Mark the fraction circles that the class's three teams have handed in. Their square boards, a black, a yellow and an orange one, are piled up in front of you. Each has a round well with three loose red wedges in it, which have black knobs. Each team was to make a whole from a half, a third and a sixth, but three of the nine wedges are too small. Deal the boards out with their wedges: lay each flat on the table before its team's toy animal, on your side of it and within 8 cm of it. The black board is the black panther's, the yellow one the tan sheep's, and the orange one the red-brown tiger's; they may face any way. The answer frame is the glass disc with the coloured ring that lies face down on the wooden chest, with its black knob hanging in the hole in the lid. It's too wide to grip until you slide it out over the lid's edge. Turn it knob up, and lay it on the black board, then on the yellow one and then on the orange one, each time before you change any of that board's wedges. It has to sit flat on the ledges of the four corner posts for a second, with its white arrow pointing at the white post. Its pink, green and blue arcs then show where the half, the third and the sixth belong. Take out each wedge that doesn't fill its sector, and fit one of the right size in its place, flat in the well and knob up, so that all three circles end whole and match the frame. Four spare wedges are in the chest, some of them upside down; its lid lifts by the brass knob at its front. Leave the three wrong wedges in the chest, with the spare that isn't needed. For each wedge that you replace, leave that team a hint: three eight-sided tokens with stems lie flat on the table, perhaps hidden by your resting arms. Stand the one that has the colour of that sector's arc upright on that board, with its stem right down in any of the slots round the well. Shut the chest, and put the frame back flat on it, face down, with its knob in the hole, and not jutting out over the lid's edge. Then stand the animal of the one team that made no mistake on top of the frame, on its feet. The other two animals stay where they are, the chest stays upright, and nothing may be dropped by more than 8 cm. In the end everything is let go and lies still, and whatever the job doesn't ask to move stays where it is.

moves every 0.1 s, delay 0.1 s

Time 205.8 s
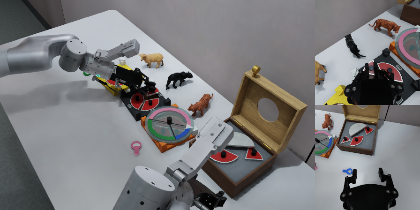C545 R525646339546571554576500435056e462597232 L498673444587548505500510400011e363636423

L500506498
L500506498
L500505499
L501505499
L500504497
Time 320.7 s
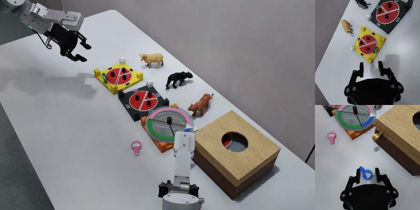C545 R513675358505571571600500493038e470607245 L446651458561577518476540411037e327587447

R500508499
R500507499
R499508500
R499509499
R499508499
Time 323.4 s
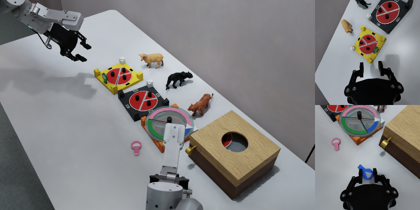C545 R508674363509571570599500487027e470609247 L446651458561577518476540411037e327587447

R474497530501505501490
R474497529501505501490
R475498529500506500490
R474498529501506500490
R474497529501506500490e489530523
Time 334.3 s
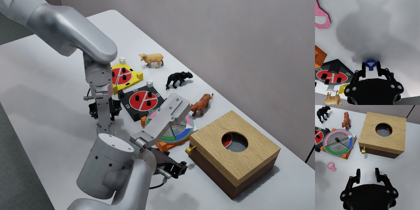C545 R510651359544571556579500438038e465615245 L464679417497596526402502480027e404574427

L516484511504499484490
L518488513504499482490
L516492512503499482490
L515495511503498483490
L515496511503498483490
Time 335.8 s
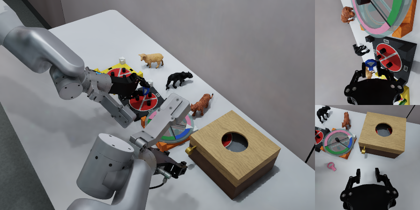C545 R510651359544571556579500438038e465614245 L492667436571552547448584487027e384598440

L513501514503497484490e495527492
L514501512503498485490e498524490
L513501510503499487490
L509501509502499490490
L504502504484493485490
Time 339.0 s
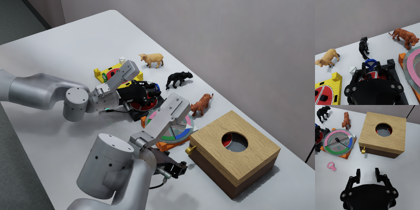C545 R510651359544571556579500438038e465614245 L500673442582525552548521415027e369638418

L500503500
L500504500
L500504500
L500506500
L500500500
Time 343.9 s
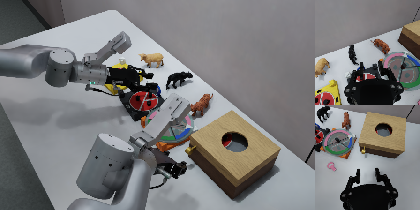C545 R510651359544571556579500438038e465614245 L497656431590538523523505403037e360631429

L493496475502518508500
L493495475501518508500
L494495475501518507500
L494495476502518507500
L494496476502518508500
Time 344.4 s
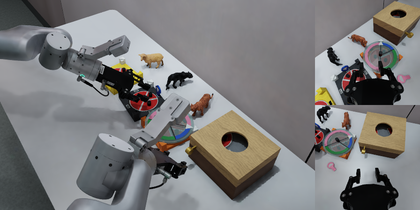C545 R510651359544571556579500438038e465614245 L493656417586551494489507401037e359622436

L494495476502518508500
L495496477502518507500
L495498477501517507500e515486505
L495502477501517508500
L495505475501518508500
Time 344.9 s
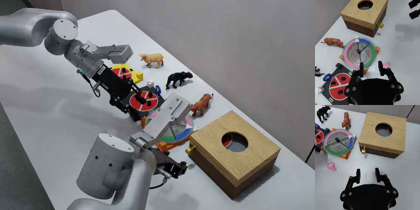C545 R510651359544571556579500438038e465614245 L489656403571563469457504410037e364615441

L496515479502516506500
L498520484502512505500
L497522487501509505500
L499512491500506502500
L500511496
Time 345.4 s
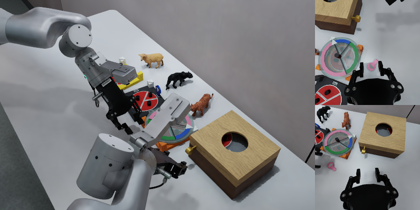C545 R510651359544571556579500438038e465614245 L486664394555570455437500422037e372611440

L501512499
L500514499
L500512499500501501500
L500510499
L500508499
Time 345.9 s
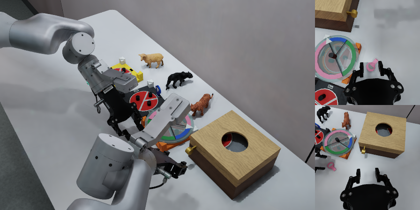C545 R510651359544571556579500438038e465614245 L486670393554571454436500424037e373612439

L500508499
L500508499
L500507499
L500504499
hold
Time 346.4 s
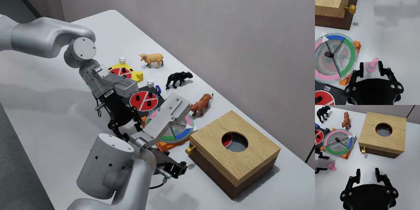C545 R510651359544571556579500438038e465614245 L486673393554571454435500424037e374613439

hold
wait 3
L501506500
L501511499
L500513499
L500510499
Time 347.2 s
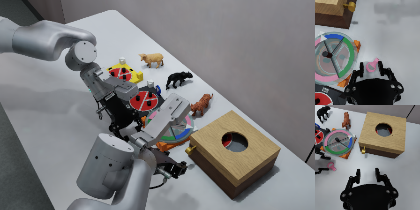C545 R510651359544571556579500438038e465614245 L487676393554570454435500424037e374614438

L501506500500499500500
L500506499
L500507499
L500508500
L500507500
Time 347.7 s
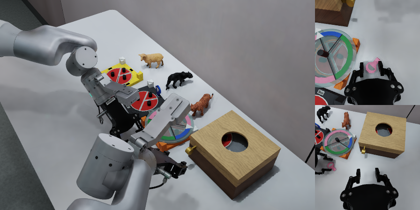C545 R510651359544571556579500438038e465614245 L487680393555570455436500423037e374616437

L499504499
hold
hold
hold
L500500500500500500463
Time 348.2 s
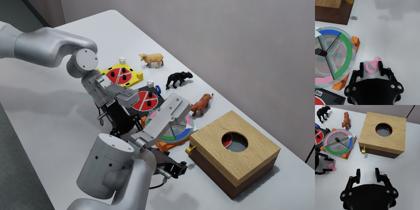C545 R510651359544571556579500438038e465614245 L487681393554571455436500423037e375616436

L500500500500500500463
L500500500500500500474
L500500500500500500474
L500500500500500500474
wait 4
L501498500
L501495500
L502490500
L502486500
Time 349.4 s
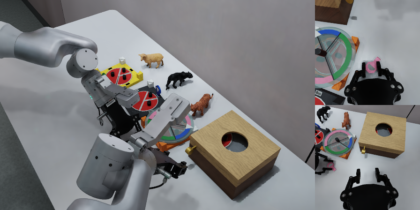C545 R510651359544571556579500438038e465614245 L487681392554571455436500423027e374616437

L493483511500493500490
L482482520500487500490
L485490515500491500490
L483497516500490500490
L479498522500485500490
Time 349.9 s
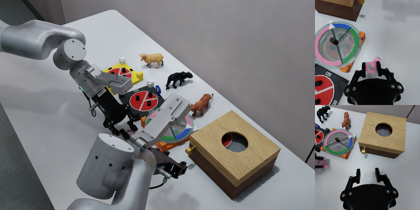C545 R510651359544571556579500438038e465614245 L482674398560571463447500415027e366616440

L481500518500489500490
L481502517499489500490
L478501523499485500490
L481502518500488501490
L481502517500488500490
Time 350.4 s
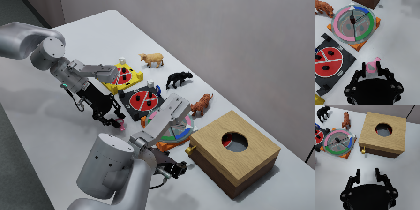C545 R510651359544571556579500438038e465614245 L473674409567571478469501405027e352618440

L478501522499485500490
L481503518499489501490
L482503516500490500490
L482502518500488500490
L481504518499488501490e479504494
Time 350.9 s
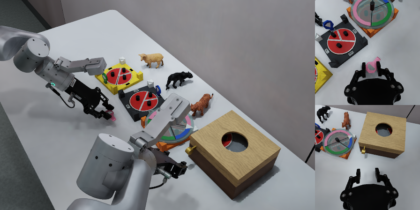C545 R510651359544571556579500438038e465614245 L465675419571570493490501401027e341618439

L486506513499491500490e484505494
L489508509499493500490
L490508507500494500490
L493505507500496500490
L494505505500497500490
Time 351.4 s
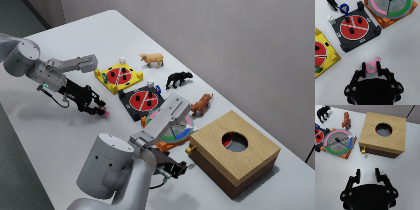C545 R510651359544571556579500438038e465614245 L459677425571570503504500400027e335619437

L496504506500497500490
L497505503
L498505501
L499505501
L500506501
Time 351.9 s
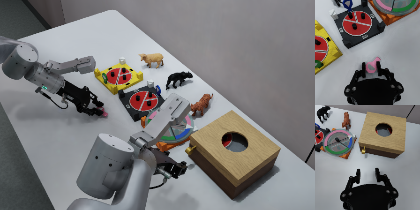C545 R510651359544571556579500438038e465614245 L457680426571570505507500400027e333620437

L501503501
hold
L500500500500500500514
L500500500500500500513
L500500500500500500511
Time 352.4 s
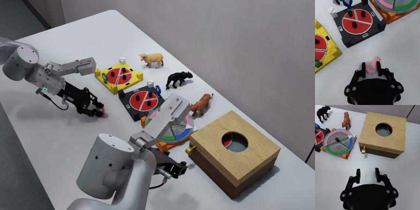C545 R510651359544571556579500438038e465614245 L457681426571571505507501400031e334620436

hold
hold
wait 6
L501492500
L503485501
L503481501499507498500
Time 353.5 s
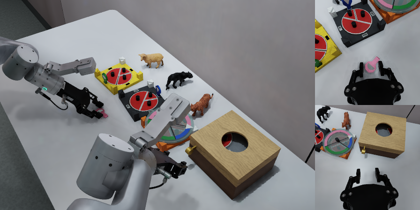C545 R510651359544571556579500438038e465614245 L457680426570571505507500400038e333619437

L500483501499513496500
L498489505500516496500
L498495505500517497500
L499498507500517497500
L500498506500517496500
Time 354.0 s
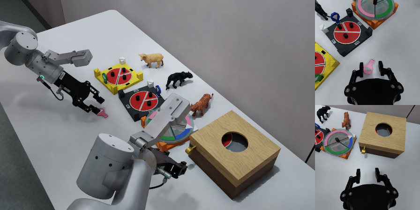C545 R510651359544571556579500438038e465614245 L457674424573566484480498402038e332612441

L500499506500517496500
L500499505500517496500
L500499505499517496500
L501499504499517496500
L502500505499517497500
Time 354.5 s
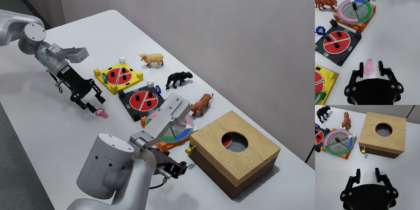C545 R510651359544571556579500438038e465614245 L457673424568560459449498414038e336610443

L502500504499517496500
L503499504500509497500
L503499503
hold
hold
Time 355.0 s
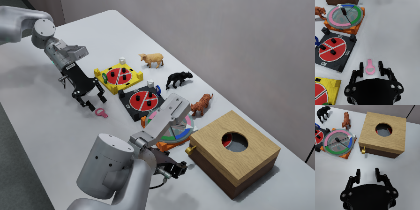C545 R510651359544571556579500438038e465614245 L457674425562557447435500424038e342612443

hold
L501505501
L501510501
L500513501
L499511501
L499508501
L499507501
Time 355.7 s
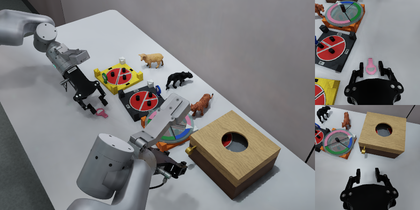C545 R510651359544571556579500438038e465614245 L457677425562557447435500424038e343613442

L499509500
L499510501
L499509501
L499505501
L499503500
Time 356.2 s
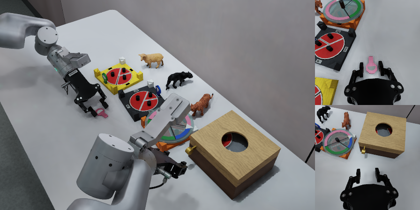C545 R510651359544571556579500438038e465614245 L457680425562557447435500424038e344614442

hold
hold
L500501500500499500462
L500500500500499500462
L499500500500500500474
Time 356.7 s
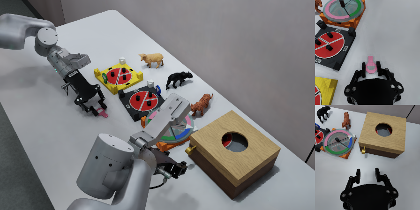C545 R510651359544571556579500438038e465614245 L457681425563557447435500424027e344614442

L499500500500500500474
L500500500500500500474
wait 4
L500485500
L500470500
L502473501513512488490
L502488501526524477490
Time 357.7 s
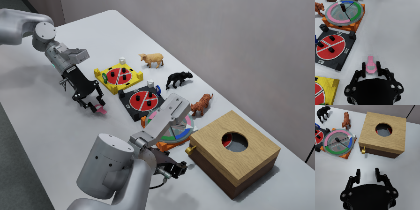C545 R510651359544571556579500438038e465614245 L457675425562557447433505426027e342612443

L499499499531528475490
L500499501531528474490
L501498501530528474490
L501499501530528474490
L501499500530528474490
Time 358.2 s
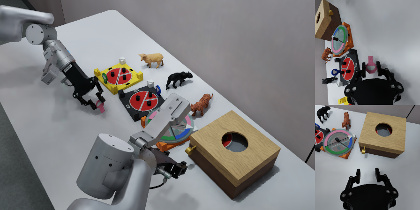C545 R510651359544571556579500438038e465614245 L457674425563558447427566485027e342611444

L501498500530528475490
L501498500530528475490
L501498498530529474490
L506496498525517485490
L512493498521506495490
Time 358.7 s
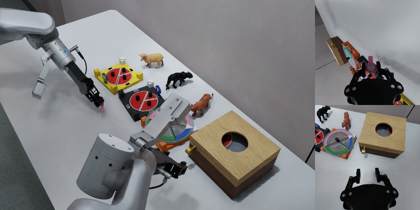C545 R510651359544571556579500438038e465614245 L458674427563559450467579552027e343611443

L516489499518498500490
L516488501516496502490
L516489500516497502490
L518489500516497501490
L518490498516496501490
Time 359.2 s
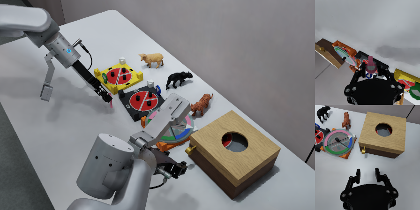C545 R510651359544571556579500438038e465614245 L464671429563573474463558573027e345610444

L517490499516496502490
L517491498516497502490
L518492499515497501490e522509495
L512495496509499500490e514508495
L510499496507499500490
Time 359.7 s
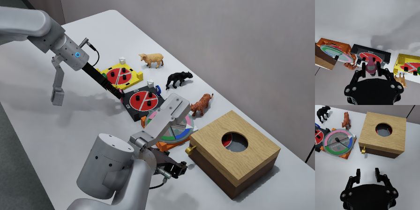C545 R510651359544571556579500438038e465614245 L472668430561579500455535583027e354612443

L508503500508498501490
L508503497508498501490
L506501499505499501490
L503503497
L501504500
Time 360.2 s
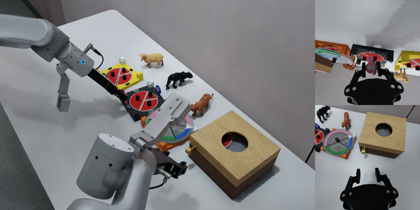C545 R510651359544571556579500438038e465614245 L475669430560580510453525585027e359615442

L500504500
L500505500
L501505500
L500504500
L500502499
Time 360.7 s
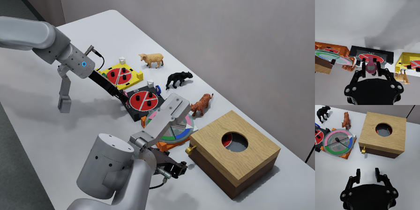C545 R510651359544571556579500438038e465614245 L475671430560579511453524585027e359615441

hold
hold
L501502500502502501490
L502502500504503502490
L503502500503502501490
L502501500
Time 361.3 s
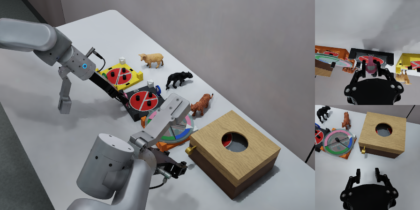C545 R510651359544571556579500438038e465614245 L475672430559580511454521586027e360615441

L501502500
L500503500
L500504500
L500504500
L500504500
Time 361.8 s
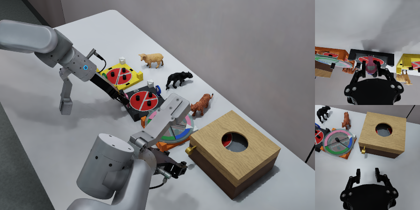C545 R510651359544571556579500438038e465614245 L476673430559580512455521587027e360616441

L500504499
L500504499
L500500500
hold
hold
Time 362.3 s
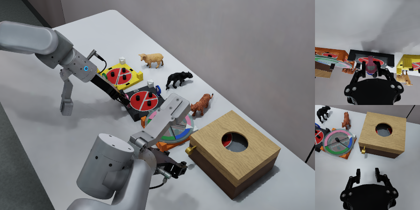C545 R510651359544571556579500438038e465614245 L476674430559580512455521587027e360616441

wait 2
L501501501
L501502501
L501503501
L501503501
L501503501
L500500500
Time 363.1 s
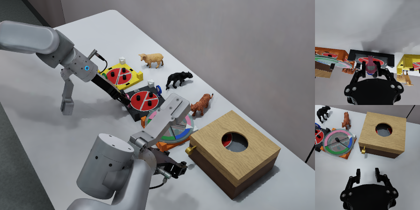C545 R510651359544571556579500438038e465614245 L477674430559580512455521587027e361616441

L500500500
hold
hold
hold
L501498500
L501496500
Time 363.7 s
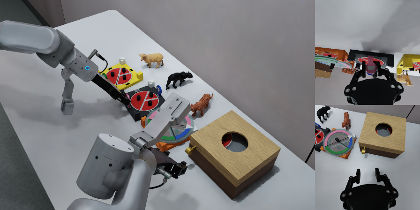C545 R510651359544571556579500438038e465614245 L477674430559580512455521587027e361616441

L501492500
L502489501
L501492500
L499497500
hold
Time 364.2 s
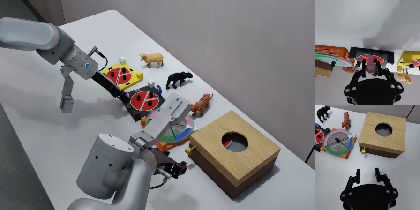C545 R510651359544571556579500438038e465614245 L477672430559580512455521587027e361615441

hold
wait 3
L500501499
hold
L500502499
L500503499
